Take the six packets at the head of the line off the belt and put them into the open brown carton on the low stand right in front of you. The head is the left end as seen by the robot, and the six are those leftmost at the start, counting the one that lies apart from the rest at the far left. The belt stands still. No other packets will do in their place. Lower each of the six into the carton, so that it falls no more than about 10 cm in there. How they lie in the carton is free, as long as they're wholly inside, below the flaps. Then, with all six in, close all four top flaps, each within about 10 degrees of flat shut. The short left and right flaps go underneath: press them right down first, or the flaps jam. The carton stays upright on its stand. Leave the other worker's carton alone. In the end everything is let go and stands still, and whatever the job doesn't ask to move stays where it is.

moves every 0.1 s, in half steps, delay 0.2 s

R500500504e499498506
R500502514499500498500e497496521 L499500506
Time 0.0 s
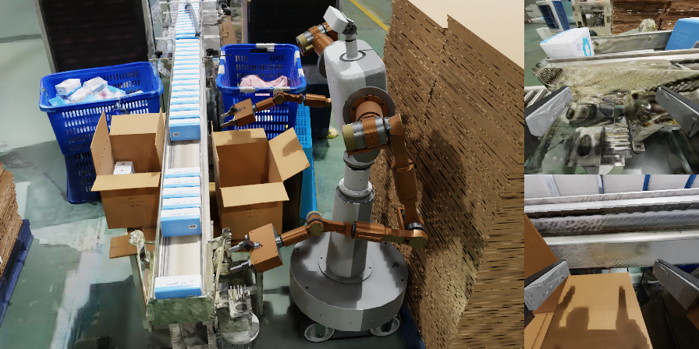C534 R448774774407536492491499600084e599759797 L471776541408537489489501599083e621763558

R501504531498500497500e495490541 L499500506
R500506545498498494500e492482562 L500500504
R500504559497498492500e489472583 L500500504
R500502571496498490500e487460599 L499500506
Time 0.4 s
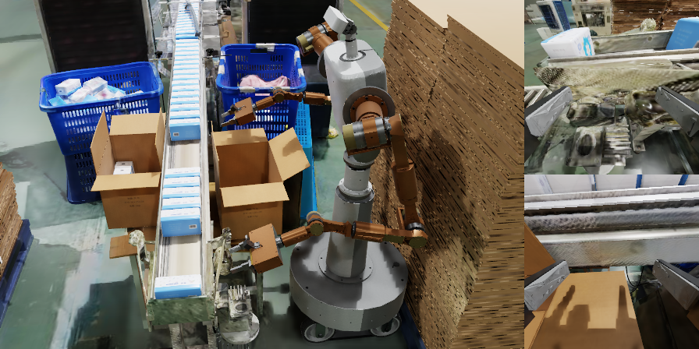C534 R449775780408539491490499600084e598756805 L471776541408537489489501599083e621763558

R501498580499498487500e481448612 L499500503
R500492585498498485500e475434620
R496480586496496483500e469420626
R493472585497496481500e460404630
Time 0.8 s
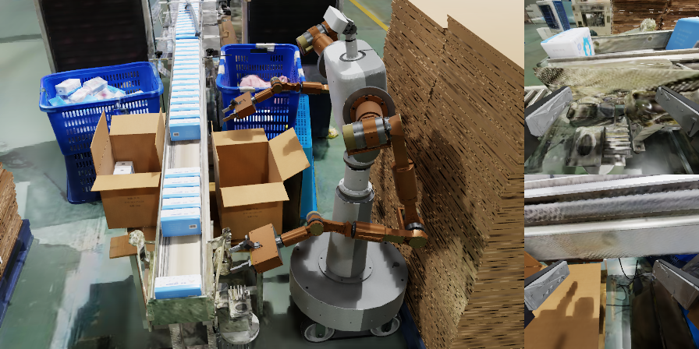C534 R449776796413547489489503599084e594745827 L471776541408537489489501599083e621763558

R490460580497496481500e451388628
R488452570497496481500e442372620
R484444557498496478500e431360611
R481438541498496475500e418352598
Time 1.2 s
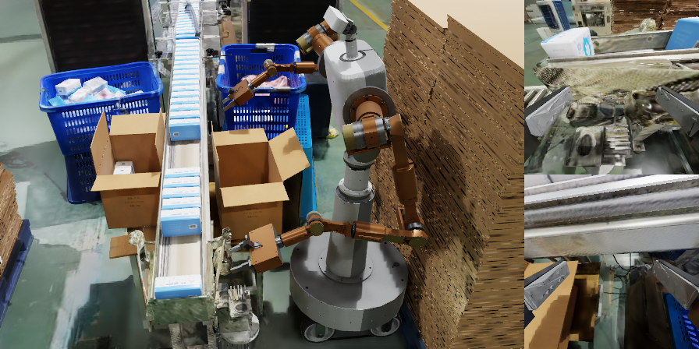C534 R448769812421560485487507599084e584723852 L471776541408537489489501599083e621763558

R479434523497496473500e407344581
R477432505497496473500e398340563
R479432485499494472500e388342543
R480438465499494469500e381346522
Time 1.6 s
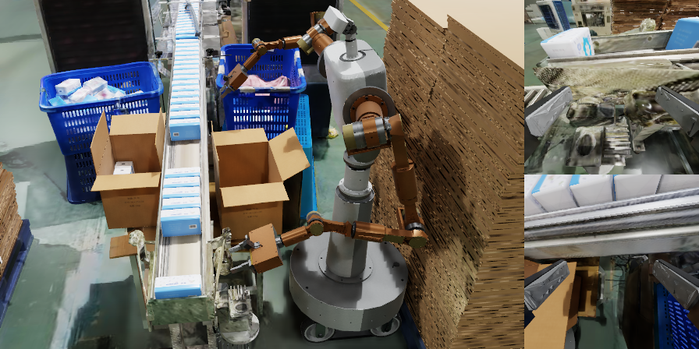C534 R445756818435574482487512598084e566692869 L471776541408537489489501599083e621763558

R484444449499496469500e375352504
R489448434501496468500e374362485
R496458424501494468500e376376470
R501466416502494470500e382388457
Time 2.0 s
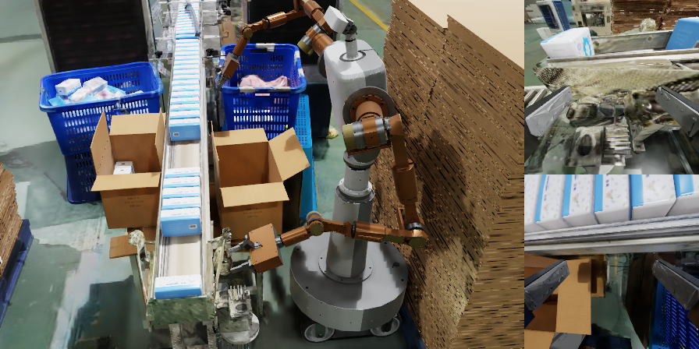C534 R442745808455587480488516598084e541662871 L471776541408537489489501599083e621763558

R509476414502496470500e387404446
R516484414503496472500e396418441
R517484418504496476500e406432439
R520490423504498476500e418446439
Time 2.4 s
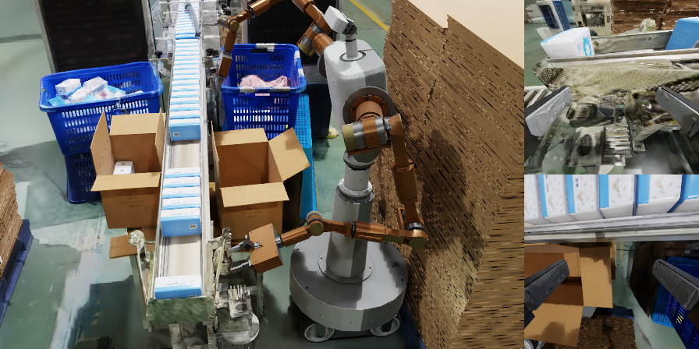C534 R445739791476595481488516598084e518642861 L471776541408537489489501599083e621763558

R520494435503498479500e431458444
R518496446502498485500e447470453
R515496460502500489500e462480467
R508498476501500494500e477490479
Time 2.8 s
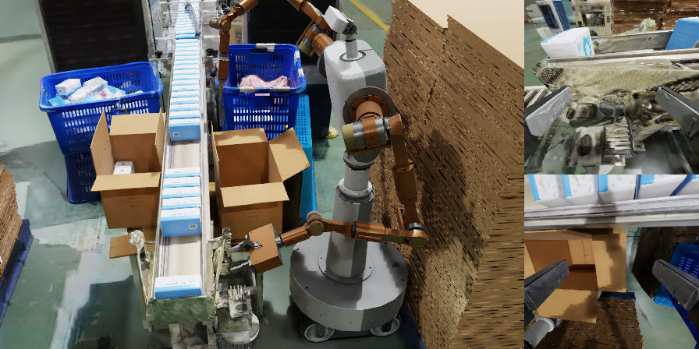C534 R449738778491598484488515598084e504632851 L471776541408537489489501599083e621763558

R500498488e492496491
R497496495
R498498497
R498498497
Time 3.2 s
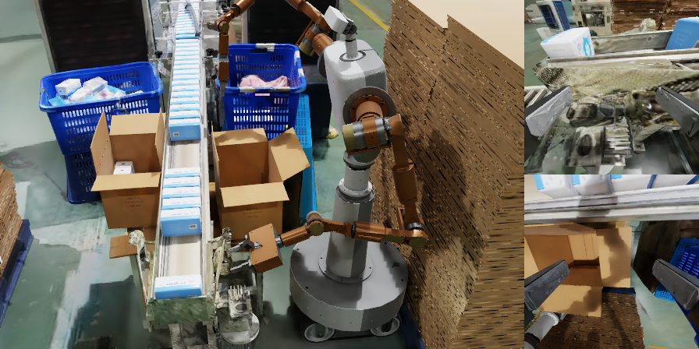C534 R450738775493598484489515598084e499630846 L471776541408537489489501599083e621763558

R496498498
R496498498
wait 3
R487498494501500502500e490498492
R454490480504498507500e467492471
R413482453509498513500e436488441
R381480417512496519500e407490410
R366484372510492522500e387502380
R368494323502492522500e377522356
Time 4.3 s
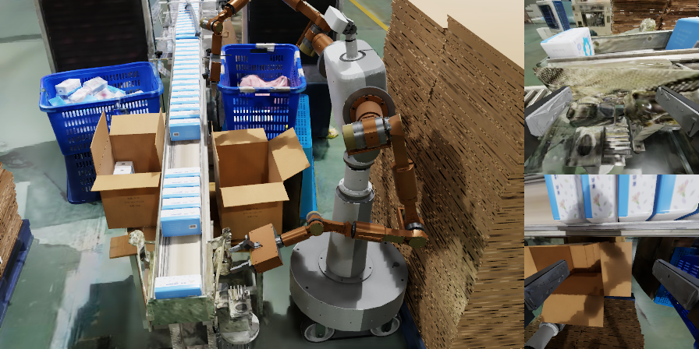C534 R433734765484598489487509599084e488630835 L471776541408537489489501599083e621763558

R385508279496492519500e378548336
R413526245490494514500e386576321
R450544226484496508500e403600315
R489558227478498500500e428616321
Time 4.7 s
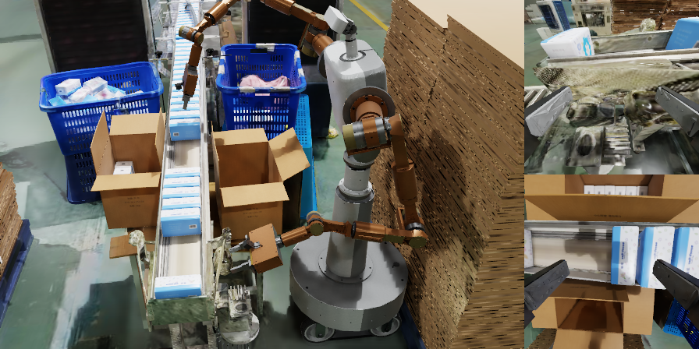C534 R408734721470594486482509598084e465639804 L471776541408537489489501599083e621763558

R523564243475502495500e455622334
R543566278476506489500e477618353
R553560319481506486500e493602378
R547546370485506488500e504578410
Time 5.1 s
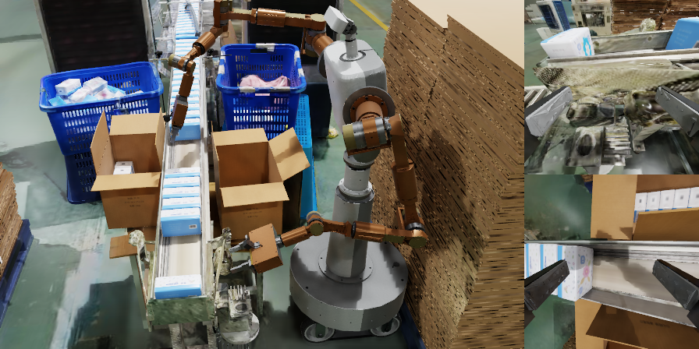C534 R410746668472591470484526595084e454660771 L471776541408537489489501599083e621763558

R531528426490504492500e505548449
R513512473e501520480
R502504496
hold
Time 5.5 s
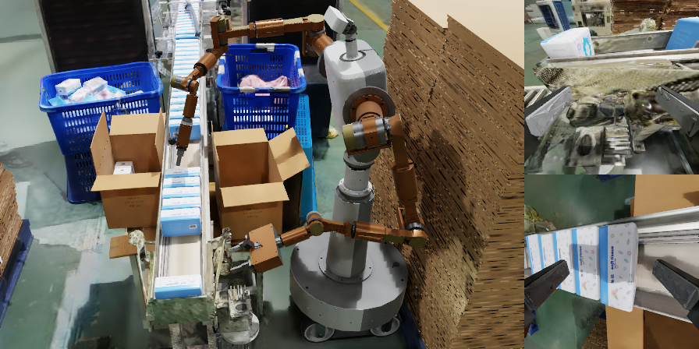C534 R416752650476590464489534593084e453672757 L471776541408537489489501599083e621763558

hold
hold
R499516503502502499491 L493498497501500497500
R500534504502502499491 L490496495500500493500
R500552507500500500482 L477486491500500486500
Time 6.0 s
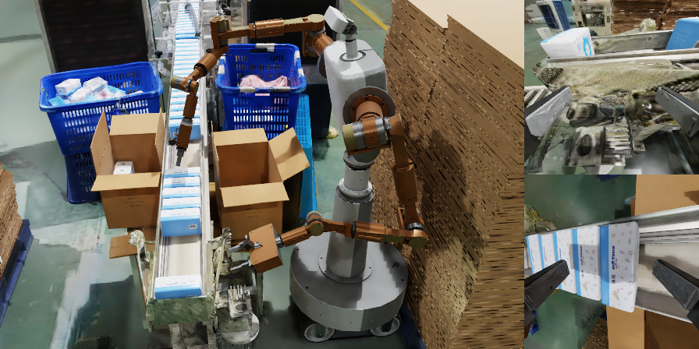C534 R416753650476590465490534594079e453674757 L471776541408539489489501599083e619763556

R503562508500500500484 L465478487503500482500e424516399
R510550508500500500494 L451466479504500473500e378518372
R515534505 L443462470502502466500
R507516519 L432454468503502467500
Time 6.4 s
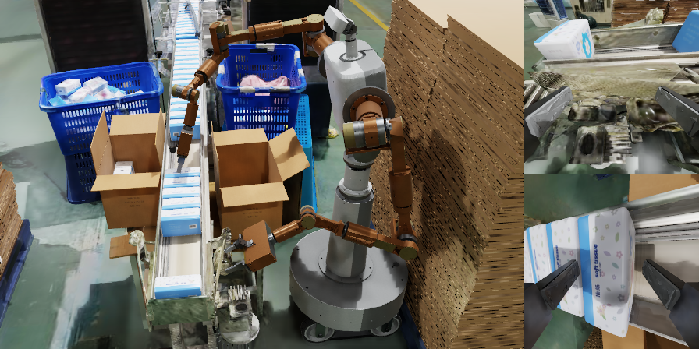C534 R416763652476591465491534594062e453678757 L466774539414550490489500599083e607766545

R499504536 L433456462505500466500
R496502545 L433458455506500468500
R494502546 L434462449505502471500
R493488530 L440468443505500475500
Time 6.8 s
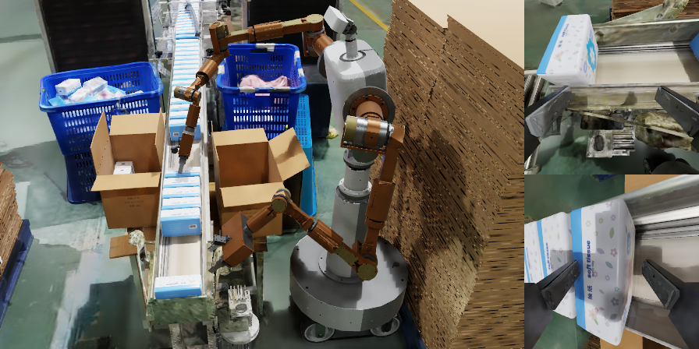C534 R416764656475590463490536593062e453678762 L452766531432573494490499599083e569764523

R491472513 L442472440506500480500
R494468499515500502506 L445480440505500482500
R497466488527500504506 L448484441506500484500
R508470471540500507514 L456492454505500490500
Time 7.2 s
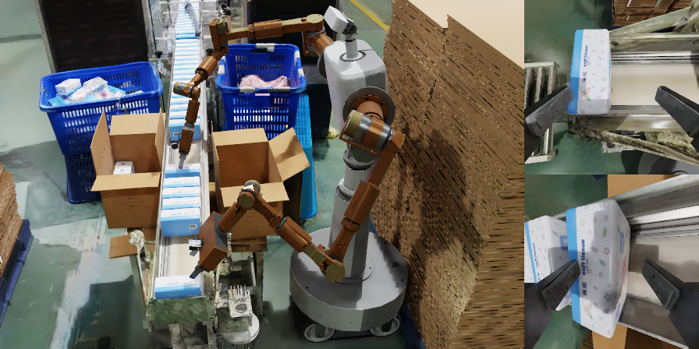C534 R415762662475592470491529595065e454675760 L440762519446584497489496599083e545755513

R515478467551500510512 L461498465
R516484466539498509508 L474504481
R511490476525498505505 L484504489
R504496491513500501500 L492502495
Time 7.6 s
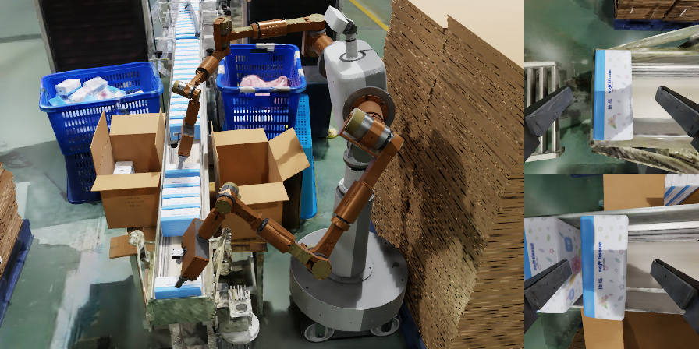C534 R418756655470595497489500599082e457669740 L433762511450587499489495599083e537750510

hold
hold
hold
hold
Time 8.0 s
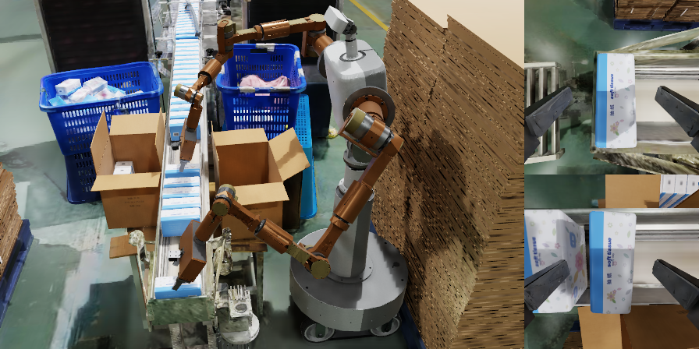C534 R418756655470595503490494599083e460668732 L432762511450587499489495599083e536749510

R502512503499502503500
R502522506499506503500
R500538504
R500550504
R502546503
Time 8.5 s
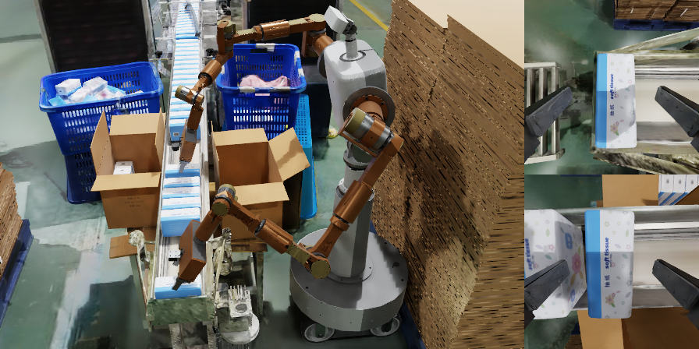C534 R418759655468595503492494600083e460669732 L432762511450587499489495599083e536749510

R499534503
R498518501500500500460
R500506500500500500460
R500500500500500500460
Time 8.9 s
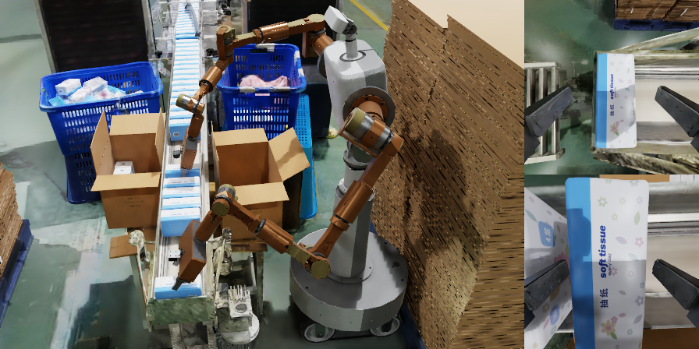C534 R418767656469595503493494600065e460674732 L432762511450587499489495599083e536749510

R500500500500500500460
R500500500500500500460
R500500500500500500460
R500486500
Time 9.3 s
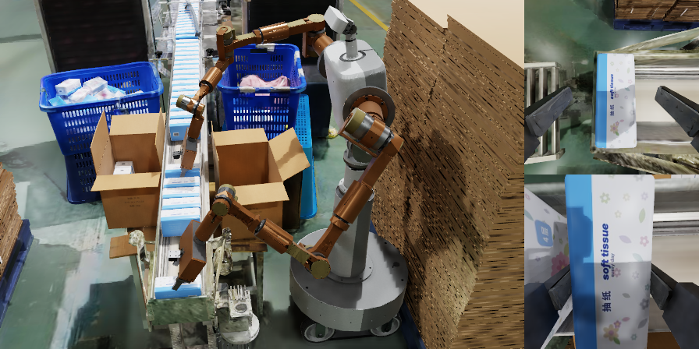C534 R418767656469595503493494600055e460674732 L432762511450587499489495599083e536749510

R502472499
R501442497
R500414496
R498402494
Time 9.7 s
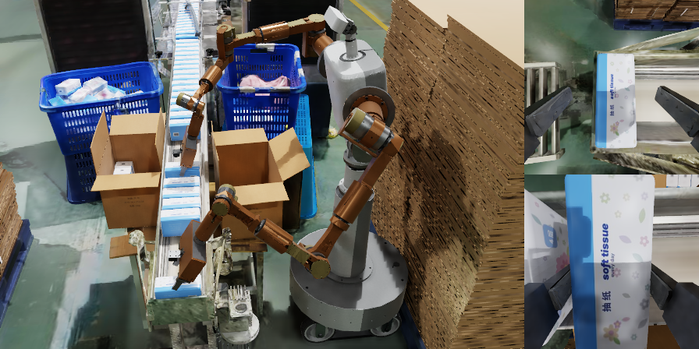C534 R418762656468595504493493600055e460670732 L432762511450587499489495599083e536749510

R498402494
R500430496
R500456496
R501480497
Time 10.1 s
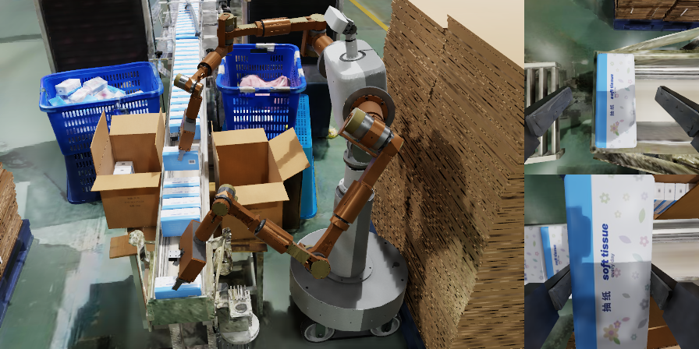C534 R417743655468595503493494600055e460661733 L432762511450587499489495599083e536749510

R500496500
hold
hold
R512500504 L500516504
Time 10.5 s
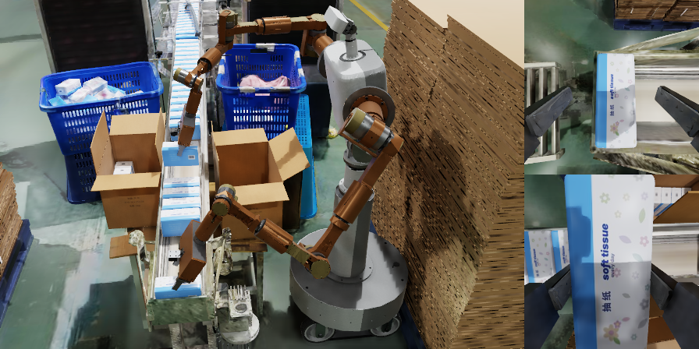C534 R418741655468595504493493600055e460659734 L432762511450587499489495599083e536750510

R523500509 L500532507
R548498519497498499490 L498544508
R569498527 L497554507
R588498534497496499490 L499538520
R600498538497494499490 L498518534
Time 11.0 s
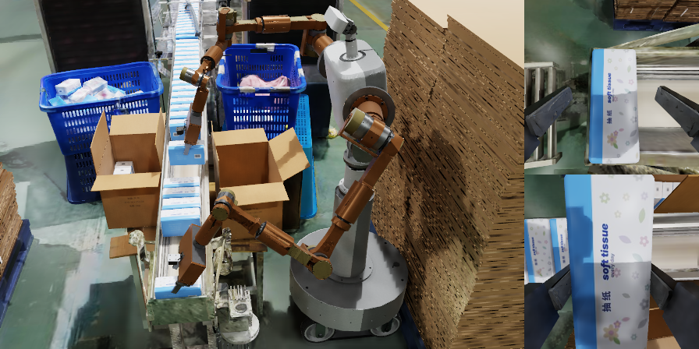C534 R427741658469595502492495600055e459657739 L431769512449586499489495599083e538752512

R602498541497494499490 L491514553
R601498540 L484516565
R601498540498496501490 L483514585
R603496539497494499490 L481510600
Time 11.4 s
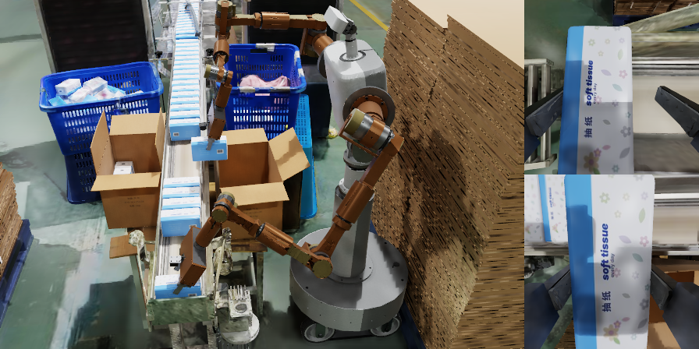C534 R449740666469595499489497599055e457653747 L430774521450587499489495599083e538755518

R600508541497494499490 L483502618
R598520542497494499490 L484494631
R577546543 L486492635
R557570542 L487492632
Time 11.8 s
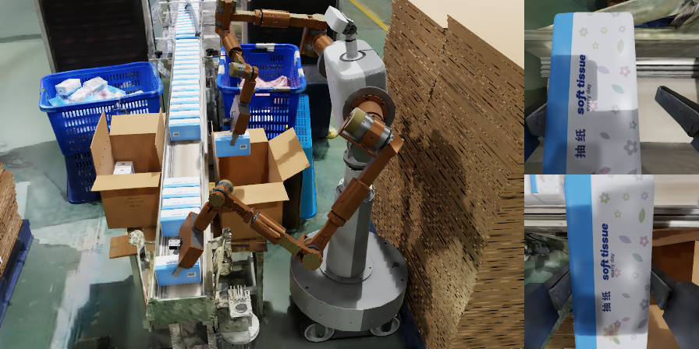C534 R468741673470595496486499599055e457651750 L427775541450587498489495599083e533757528

R527592535500498500490 L489492609
R507604529 L489494587
R496610527 L492494584
R494610528 L492494591
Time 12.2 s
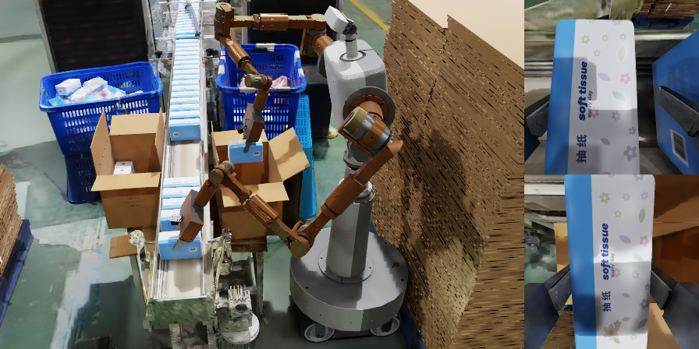C534 R477760682469595495484500599055e455660750 L424773568450586499490495599083e525758545

R491610527 L490494604
R491610527 L488492612
R493610526 L488492615
R493610526 L490492614
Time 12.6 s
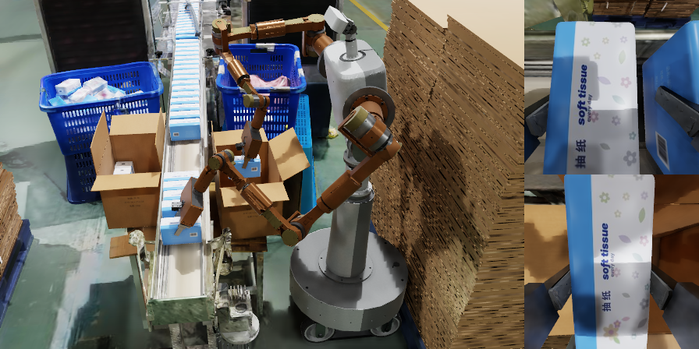C534 R475782687469595495484500599055e454675752 L422772587450587498489495599083e520757558

R493612523 L490492614
R496612519 L488492615e466470555
R499612513 L488492615e462466548
R501614509 L488490612
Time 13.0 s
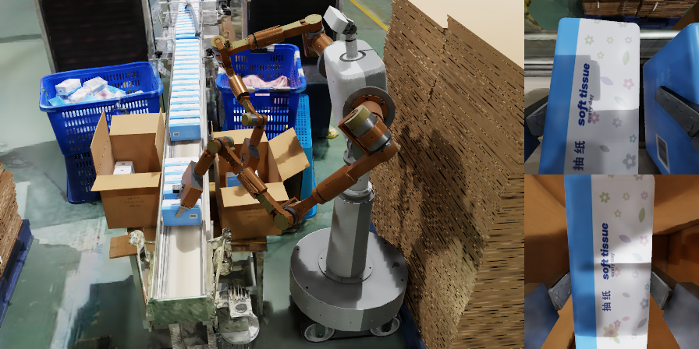C534 R473806692469595495484500599055e456691754 L419771611450587499489495599083e515753572

R503614505 L489490609
R504614502 L489492609
R506602501 L492492581e468462528
R506590501 L497494554e466466503
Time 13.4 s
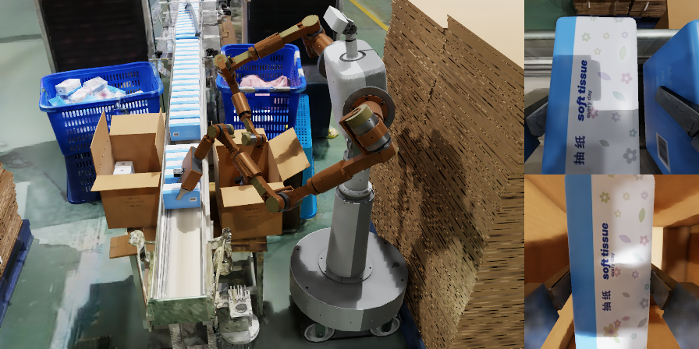C534 R473829693469595495484500599055e461707754 L417770633450587498489495599083e509747582

R503570501 L502482518
R503552501 L513470501
R504538500 L519446493
R502530499 L520428490e466470477
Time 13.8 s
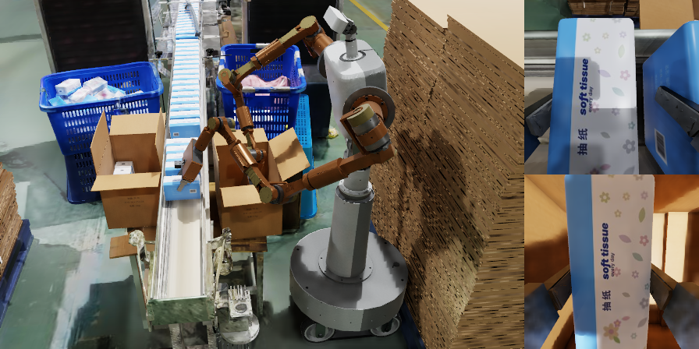C534 R473845693470595495484500599055e466718753 L418767640450587499489495599083e503741584

R502516499500500500514 L512438492e461466473
R501504502500500500514 L502454489
R501500502500500500510 L500478496
L500494500
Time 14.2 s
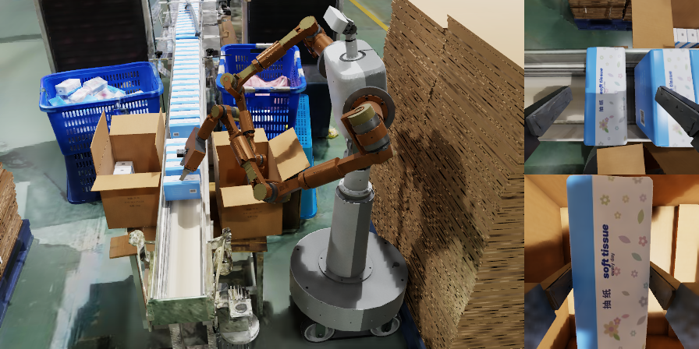C534 R473848693469595495484500599069e468721752 L420754638450586499490495599083e499737582

hold
hold
R502482499 L507500496503502498494
R500464500 L515500490503502498494
R499424498 L532498480508502497492
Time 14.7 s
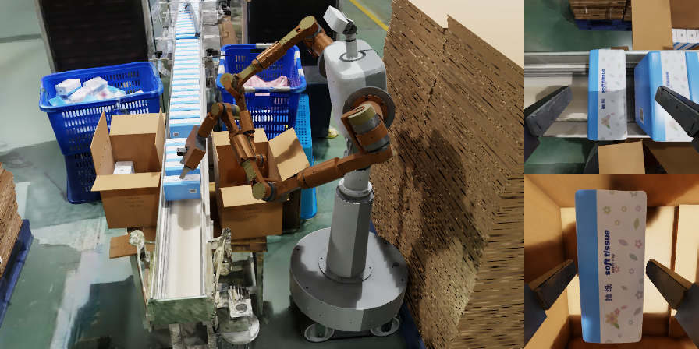C534 R474847693469595495483500599069e466719752 L421753639450587500490494599080e499737580

R497392499 L547498473511504495493e509520447
R492370498 L562498460513506494487e516528433
R493364500 L573498451516506495489
R489362498500498500500 L579500449519506493486
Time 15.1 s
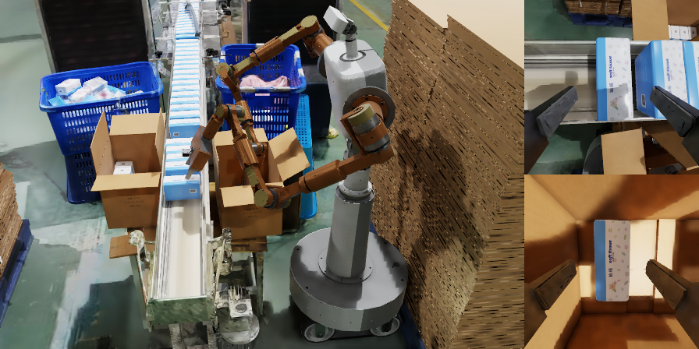C534 R474827693470595495484500599069e461707754 L430752633452587508493487599066e502742573

R486362497 L579500449519506493489
R482360497499500503493 L581504453519506493485
R481362496499500503493 L585510458519506493488
R481362496500500500495 L586524467519508493485
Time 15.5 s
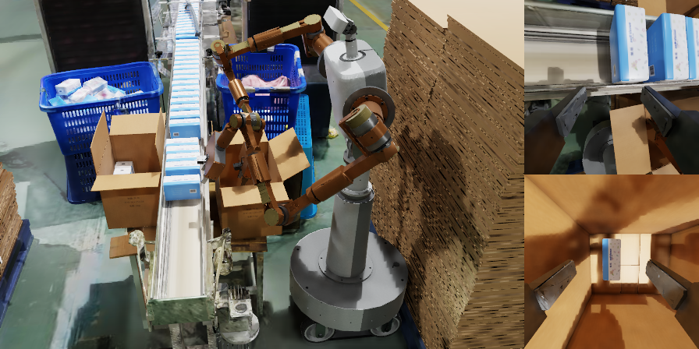C534 R472802693470595495483500599067e455689757 L445751624457588521496475597049e510750563

R481362496 L585536474521508492488
R475364497 L580550487521506492488
R468364499496500500500 L574560498519506493491
R434388509487502499500 L569570508516506492490
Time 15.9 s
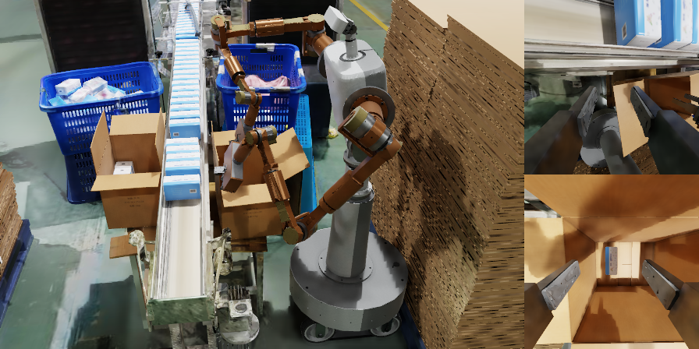C534 R468773692470595495483500599061e453668763 L462757618463586536499461592029e526760555

R401414520482504497500 L564574514516506492493
R377448531478506495500 L561576518516506492491
R370472534474506493500 L561576518516506492493
R363486535472508494500 L561574518516506492493
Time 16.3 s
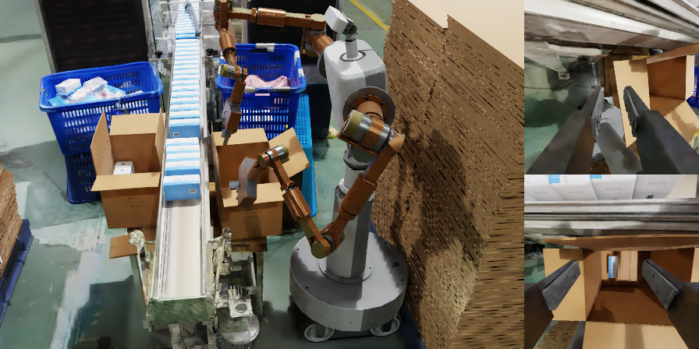C534 R453752694472595486483509598061e454655780 L475771620469582548502450586016e548768550

R367494537472508494500 L560574516516504492495
R375504535480506494500 L550564515513504494500
R382512535485506495500 L544554512511504495500
R420516523491504496500 L529536508507502496494
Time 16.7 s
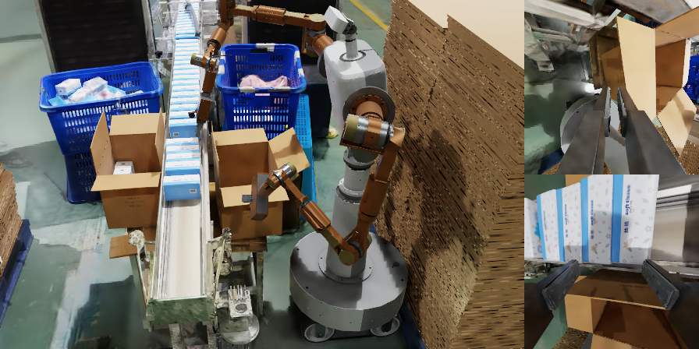C534 R422749702475592468488530595061e458659802 L489787625475576560503439579005e570772546

R450518515 L518522505503500498494
R479510504 L509510504
R496502500
hold
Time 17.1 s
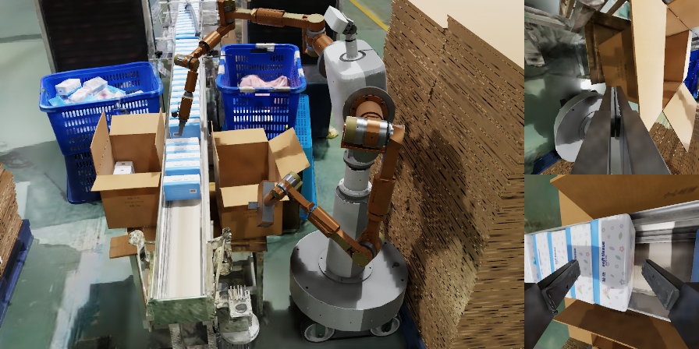C534 R410752705476591465490534594061e459664806 L492791626476574563503436576000e578772545

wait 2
R500514496
R498526494
R502538492
R503544493
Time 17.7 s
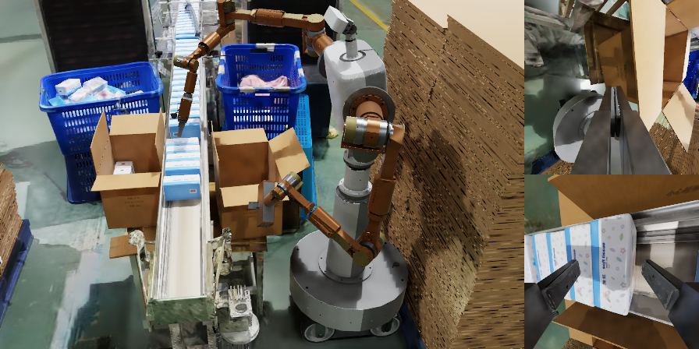C534 R410754704476590464490534593061e458666805 L492791626476574563503436576000e579772545

R508538497
R512528500
R505514523
R498502542
